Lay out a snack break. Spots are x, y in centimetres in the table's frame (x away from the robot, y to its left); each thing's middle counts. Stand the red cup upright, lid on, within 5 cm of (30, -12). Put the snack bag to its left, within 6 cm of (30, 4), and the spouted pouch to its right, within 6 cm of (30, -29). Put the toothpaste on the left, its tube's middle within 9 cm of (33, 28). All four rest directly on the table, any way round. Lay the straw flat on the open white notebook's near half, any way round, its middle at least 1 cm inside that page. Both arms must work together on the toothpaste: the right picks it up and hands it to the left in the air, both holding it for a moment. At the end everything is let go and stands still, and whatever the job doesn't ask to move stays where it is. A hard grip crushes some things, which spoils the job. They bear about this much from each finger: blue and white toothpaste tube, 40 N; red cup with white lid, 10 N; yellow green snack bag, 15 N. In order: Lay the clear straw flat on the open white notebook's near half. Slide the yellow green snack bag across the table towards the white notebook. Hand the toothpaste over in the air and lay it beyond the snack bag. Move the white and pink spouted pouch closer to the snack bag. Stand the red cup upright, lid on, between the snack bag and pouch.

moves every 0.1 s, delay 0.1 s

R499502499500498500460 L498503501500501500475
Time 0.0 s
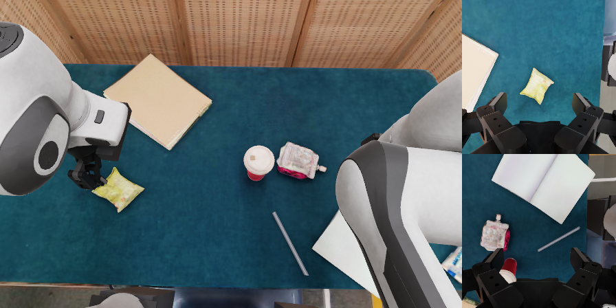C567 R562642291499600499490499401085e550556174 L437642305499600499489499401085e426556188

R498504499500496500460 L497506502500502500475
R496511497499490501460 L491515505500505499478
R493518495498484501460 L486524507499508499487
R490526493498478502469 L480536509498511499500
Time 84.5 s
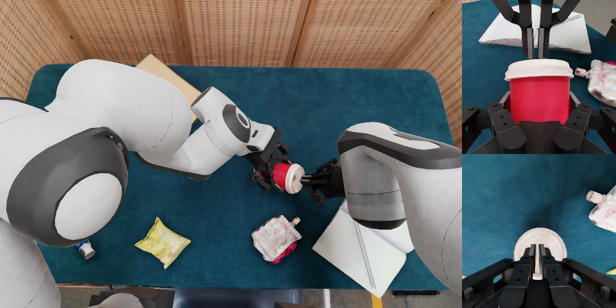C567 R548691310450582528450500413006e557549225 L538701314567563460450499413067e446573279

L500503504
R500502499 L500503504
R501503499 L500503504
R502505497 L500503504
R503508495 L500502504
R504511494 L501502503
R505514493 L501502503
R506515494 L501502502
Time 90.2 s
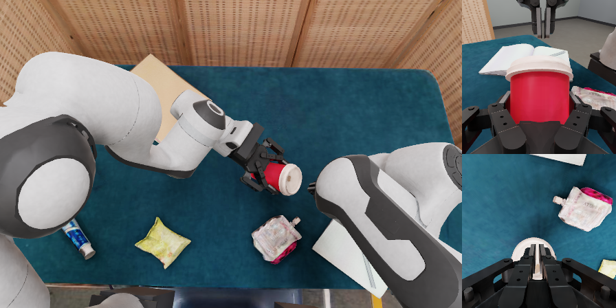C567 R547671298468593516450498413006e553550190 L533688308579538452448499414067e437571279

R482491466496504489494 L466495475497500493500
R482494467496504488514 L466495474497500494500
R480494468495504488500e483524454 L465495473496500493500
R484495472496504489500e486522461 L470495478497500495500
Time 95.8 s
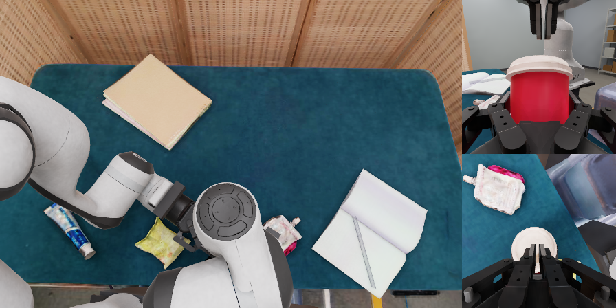C567 R497669268499600499446499416006e542561167 L494689271583504444444500417067e418572280

R501509503
R499513504
R499516504
R498516504
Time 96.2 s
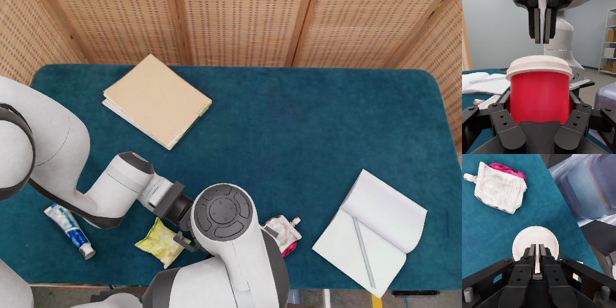C567 R497671269500600500446500416006e541560169 L494689271583504444444500417067e418572280

R498515504
R497512504
R496510504e490497510
R496507504e491498507
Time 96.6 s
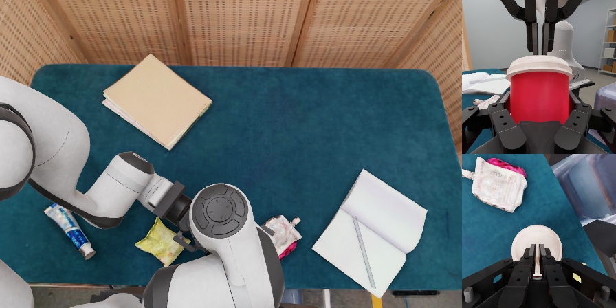C567 R496675270500600500446500416006e539558173 L494689271583504444444500417067e418572280

R495505504
R495503504
R495502504
R495502504
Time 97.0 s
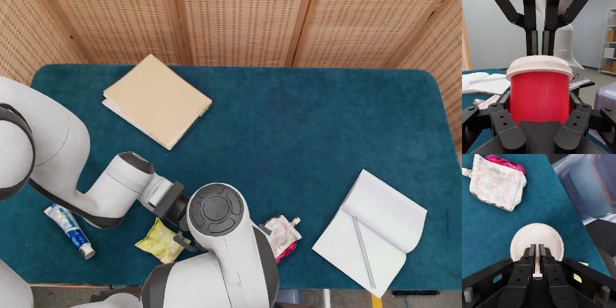C567 R495676271501600500445500416006e537558175 L494689271583504445444500417067e418572280

R495502504
R495502504
R494503504
R494503504
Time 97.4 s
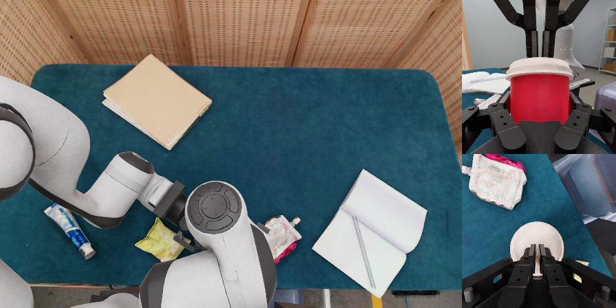C567 R494676272501600500445500416006e537557176 L494690271583504445445500417067e418572280

R494503504
R495503503
R495503503e494499505
R495503503e494500504
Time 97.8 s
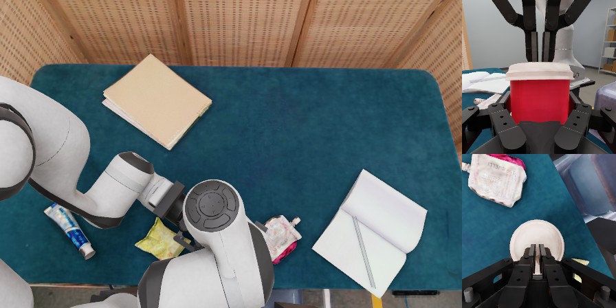C567 R493677272500600500445500416006e536557178 L494690271583504445445500417067e418572280

R496502503
R497502502
R497502502
R498502502
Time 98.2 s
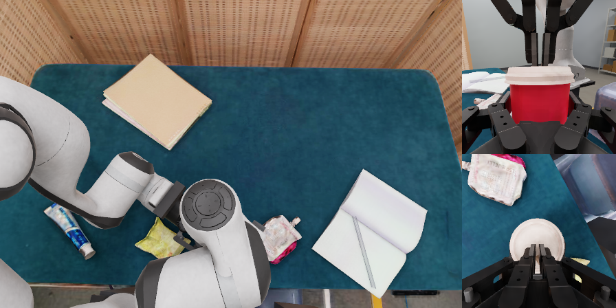C567 R493677273501600500445500416006e535557178 L494690271583504445445500417067e418572280

R498501501
R498501501
R499501501
R499501501
R499501501
R499501501
R499501501
hold
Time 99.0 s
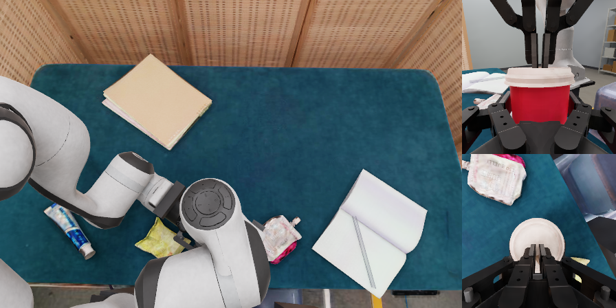C567 R493677273500600500445500416006e535557178 L494690271583504445445500417067e418572280

hold
hold
hold
hold
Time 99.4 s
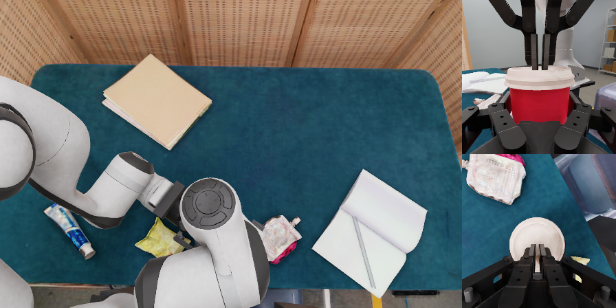C567 R492677273500600500445500417006e534557179 L494690271583504445445500417067e418572280

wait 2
R500501500
hold
R499501500
R499501501
R498501501
R498502502
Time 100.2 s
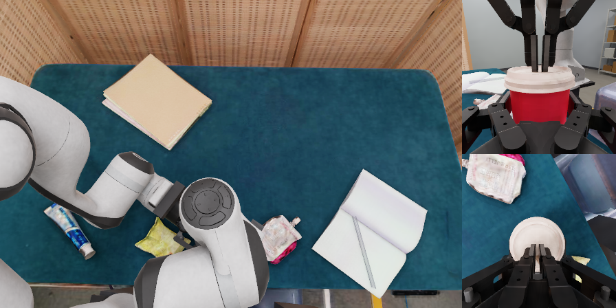C567 R492678273500600500445500417006e534556179 L494689271583504445445500417067e418572280

R498502501
R498502501
R499501501
R499500500
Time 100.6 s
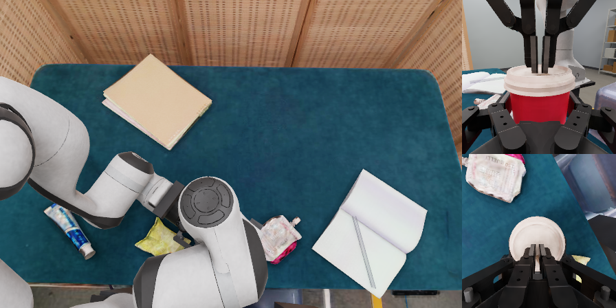C567 R491678274500600500445500417006e534556180 L494689271583504445445500417067e418572280

R500496499
R501493499e499505489
R503488498e500507483
R504484497 L500500500
R504484497
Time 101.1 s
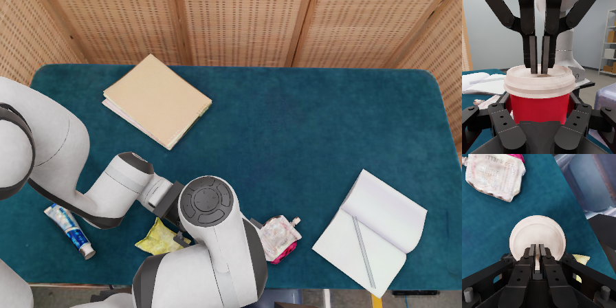C567 R491677274500600500445500417006e534556179 L494689271583503445445499417067e418572280

R505484497 L499505502
R505485496 L499507502
R504488495 L499510502
R504490495 L499512502
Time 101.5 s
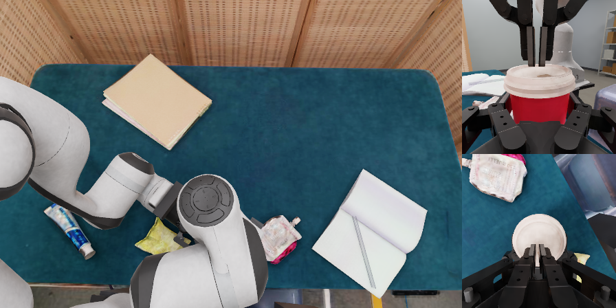C567 R492675274500600501444501417006e534558177 L495689271583503444444499417067e418572280

R503491495 L499514502
R503492495 L499516502
R503492495 L499518502
R503492495 L499518503
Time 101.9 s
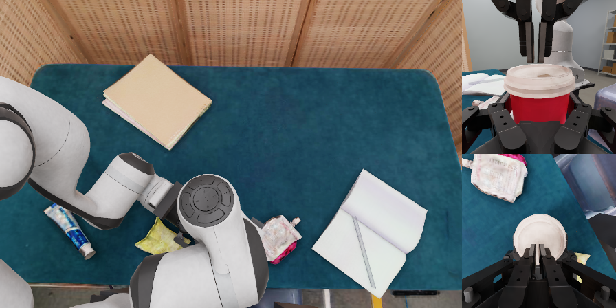C567 R492675274500600501444501417006e534558176 L495689271583503444444499417067e418572280

R503492495 L499517503
R503492495 L499516504
R502493495 L498515505
R501495496e500506489 L498514505
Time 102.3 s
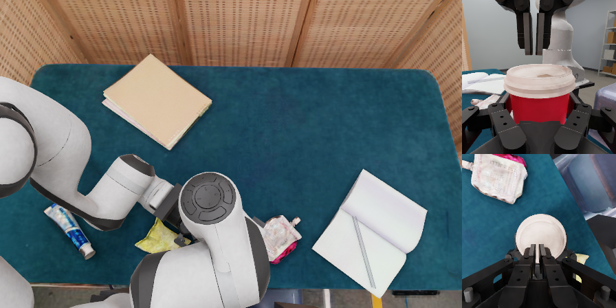C567 R492674274500600500444500417006e534558175 L495690270583503445445499417067e418573281

R500498497e499504492 L498514505
R500500498 L498514505
R500501498 L498514505
R500502498 L498514505
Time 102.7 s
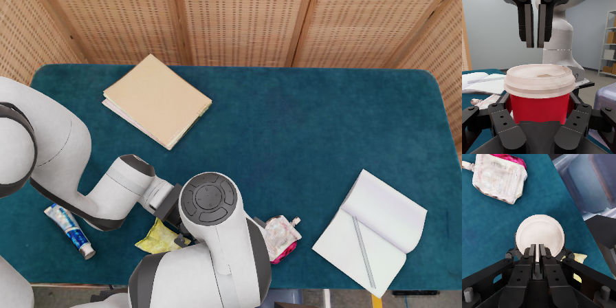C567 R492672273500600500445500417006e534559173 L495690270583503445445499417067e418573281

R500502498 L498514505
R500502498 L499512504
R500502498 L499509502
R500502499 L499508501
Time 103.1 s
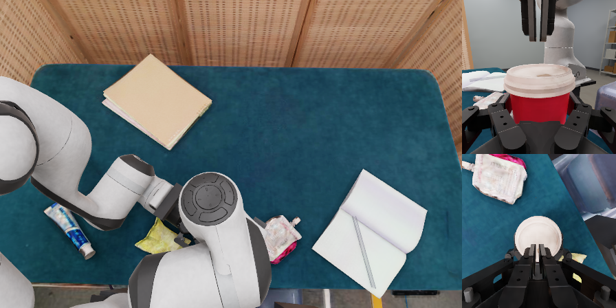C567 R492672273500600500445500417006e534559173 L495692271584503445445499416067e417575282

R500502499 L499508501
L499507501
L499507501
L499507501
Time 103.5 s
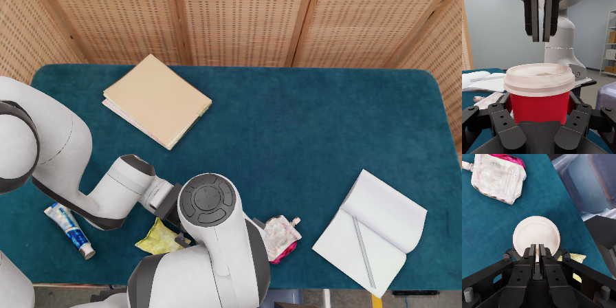C567 R492672273500600500445500416006e534560173 L495692271584503445445500416067e417575283

L498507500
L498507500
L499506500
L499505499
L500502498
hold
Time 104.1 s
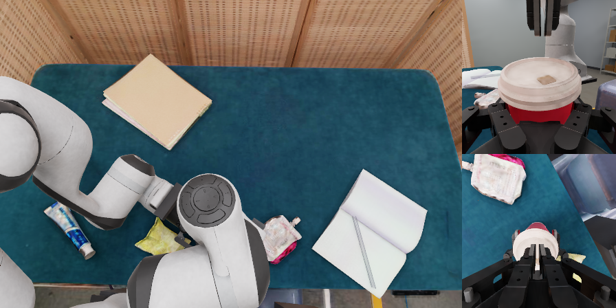C567 R492673273500600500445500416006e534560173 L494694272584504446446500416067e417576283

hold
hold
hold
hold
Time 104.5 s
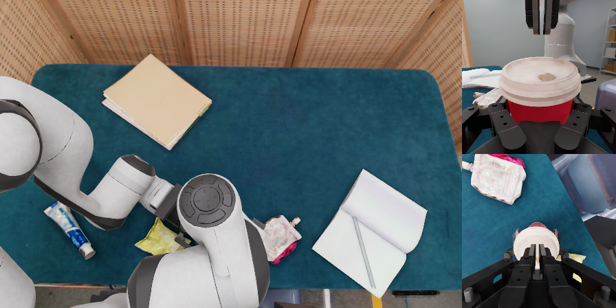C567 R492673273500600500445500416006e534560173 L494694271583504445445500417067e417576284

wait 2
L499498501
L499498501
L500498501
L500498500
L500498500
L500498500
L500498500500500499506
L500498500500500499506
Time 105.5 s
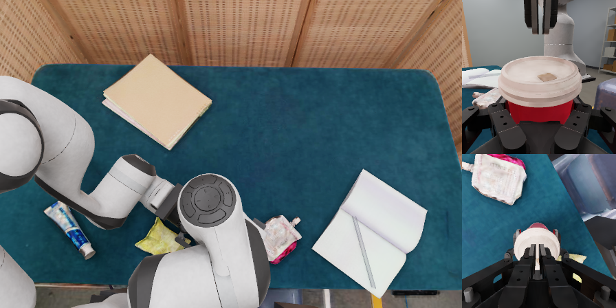C567 R492673273500600500445500416006e534560173 L494694271583504445445500417069e417576284

L500498500500500499505
L500498500
L500498500
L500498500
L500498500
L500498500
L500498500
hold
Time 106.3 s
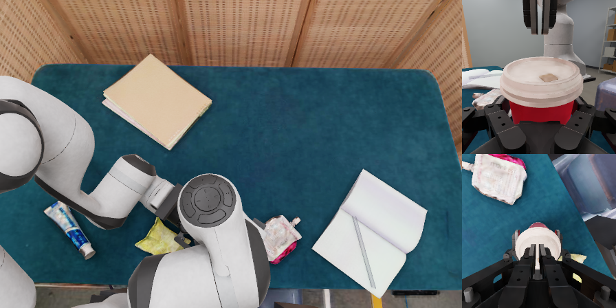C567 R492673273500600500445500416006e534560173 L494694271583504445445500417074e417576284

hold
L499499501
L497498502
L496497503
L494495504
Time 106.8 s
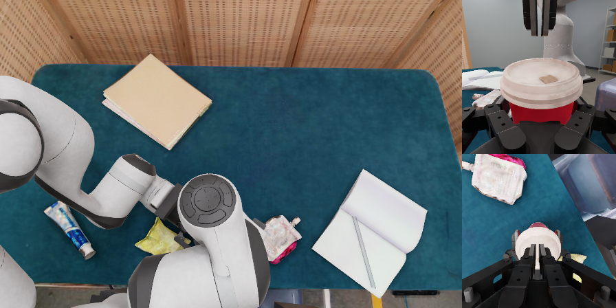C567 R492673273500600500445500416006e534560173 L494694271583503444444500417074e417576284

L493493505
L492492505
L492491505
L494490504
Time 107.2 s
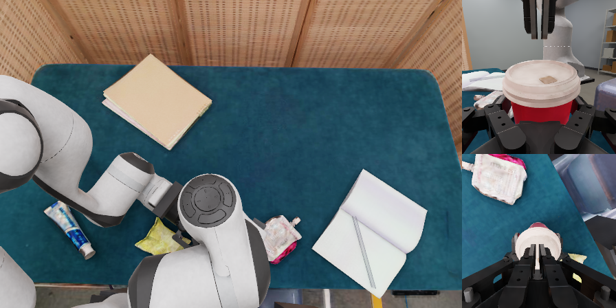C567 R492673273500600500445500416006e534560173 L493693272583503444444501417074e417576283

L495489503
L496490502
L497491500
L497492499498499502500
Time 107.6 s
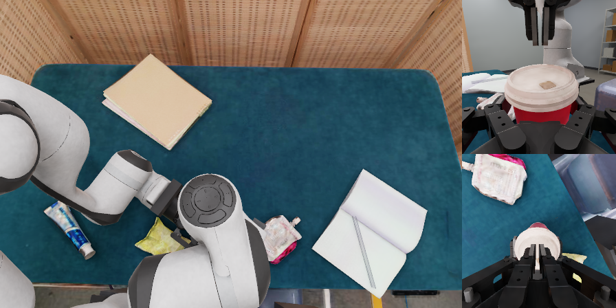C567 R492673273500600500445500417006e534560173 L492691273583502444444502417074e417575282

L497492499498499503500
L497492498498499503500
L497492498498499503500
L497493498
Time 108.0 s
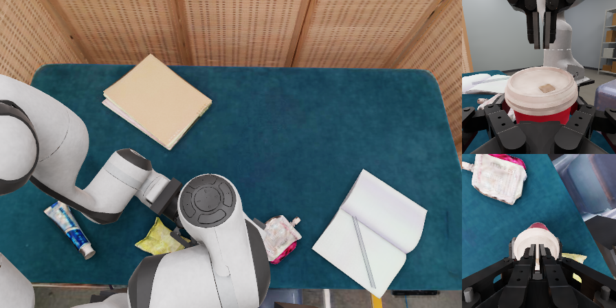C567 R492673273500600500445500417006e534560173 L492690274583502444444502417074e417574282

L497493497
L497494497
L497494496
L497495496
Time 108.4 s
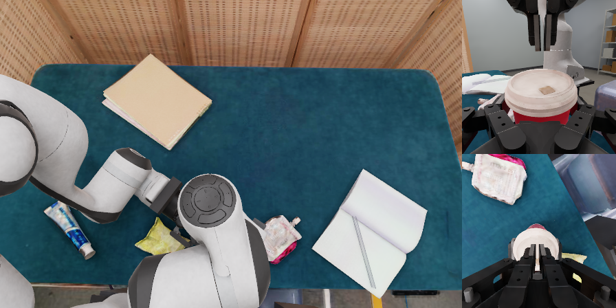C567 R492673273500600500445500417006e534560173 L492690274583503444444502417074e417573281

L498495496
L498495497
L498495497
L498495497
L498495497
L498495497
L498495498
L499496498
L500498499
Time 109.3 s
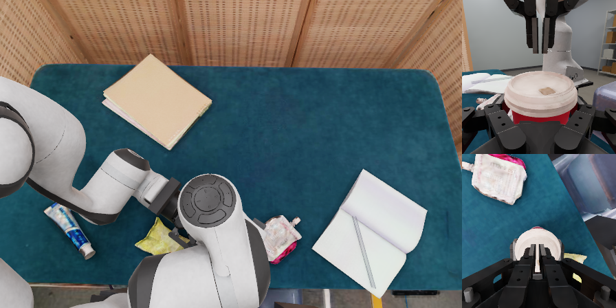C567 R492673273500600500445500417006e534560173 L491689273583503444444500417074e417572280

hold
L502499500
L502500500
L502500500
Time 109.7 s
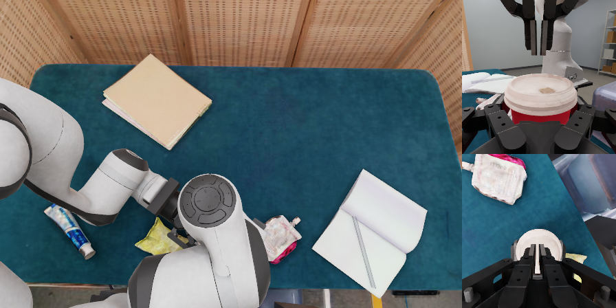C567 R492673273500600500445500417006e534560173 L491688273583503444444499417074e417572279

L502500500
L502500501
L502500501
L502500501
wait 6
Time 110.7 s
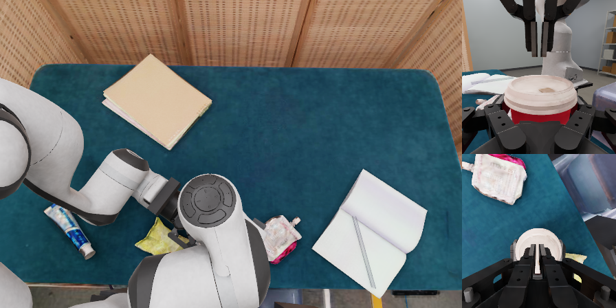C567 R492673273500600500445500417006e534560173 L491688273583503444444499417074e417572279

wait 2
L500502501
L499502502
L498503502
L497503503
L496504503
L496504503
L495505504
L494505504
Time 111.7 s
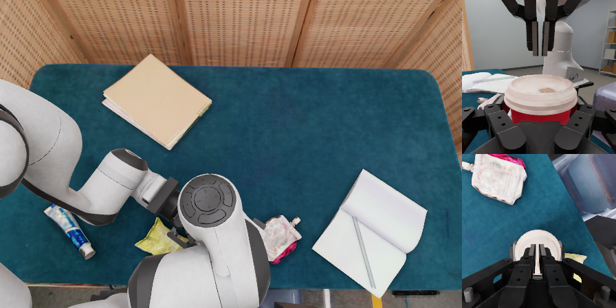C567 R492673273500600500445500417006e534560173 L491688273584504445445499416074e417572279

L493506504
L493508504
L492509504
L492511504
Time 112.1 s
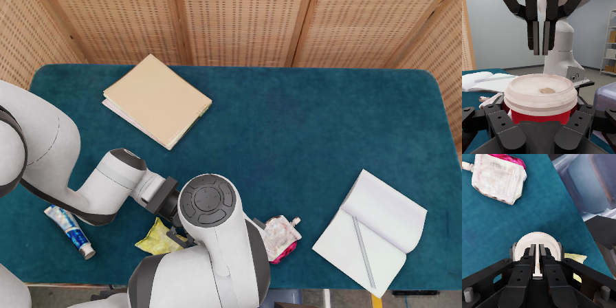C567 R492673273500600500445500417006e534560173 L490689274584504446446499416074e416572279

L493513504
L493515503
L494516503
L495515502
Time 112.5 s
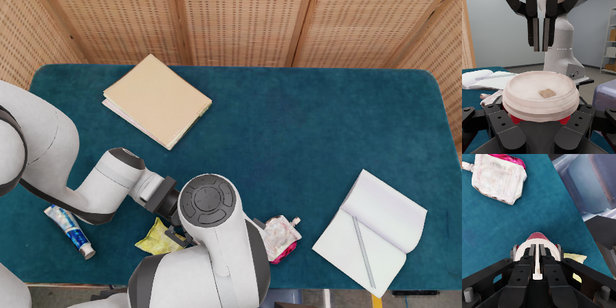C567 R492673273500600500445500417006e534560173 L489690275584505446446499416074e416572279

L496514502
L496512502
L496510502
L496510501
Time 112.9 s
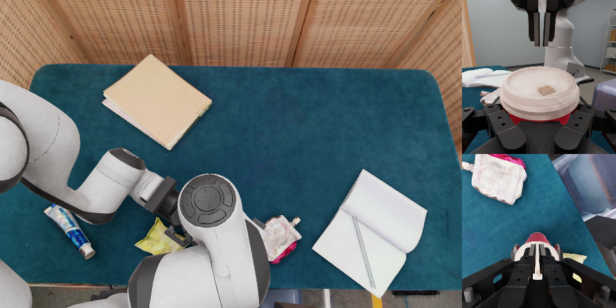C567 R492673273500600500445500417006e534560173 L489691275584505446446499416074e415573281

L496509501
L496509501
L496509501
L496509501
L496509501
L497508501
